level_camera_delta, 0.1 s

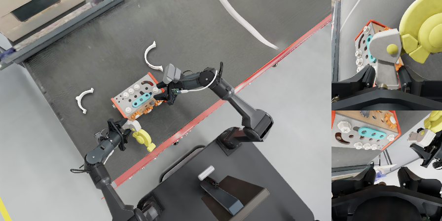R -26 714 255, -83 55 -6, -16 -33 -93, 39. L -176 813 124, 40 60 69, 21 68 -70, 37. Camera 1021, 1 97 23, 100 -1 0

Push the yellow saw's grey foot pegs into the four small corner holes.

R497486489523486504501 L503478517500486475463
